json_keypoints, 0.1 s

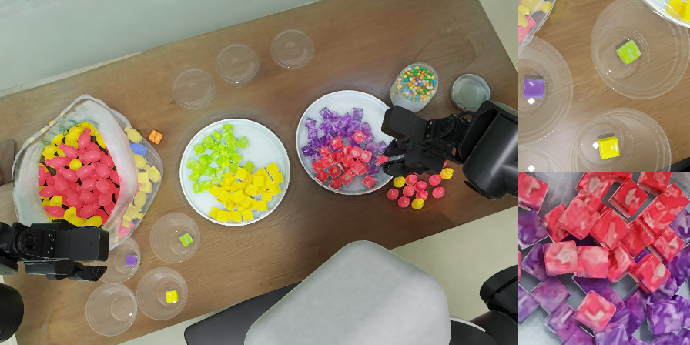R 316 -317 21, 22 26 -94, 76 -65 0, 19. L 349 275 139, -13 -28 -95, -91 42 0, 35. Camera 165 47 1105, 21 -9 -97, -41 -91 0
{"right": {"points": [289.4, -348.1, 133.4, 301.3, -303.9, 20.7, 331.0, -329.7, 20.7]}, "left": {"points": [364.4, 309.1, 253.1, 323.9, 286.8, 139.0, 373.9, 263.7, 139.0]}}

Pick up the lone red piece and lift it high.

{"right": {"points": [288.7, -347.9, 133.9, 302.7, -305.7, 21.2, 328.1, -327.7, 21.1]}, "left": {"points": [364.4, 308.9, 252.9, 323.5, 286.8, 138.8, 374.2, 263.4, 138.9]}}
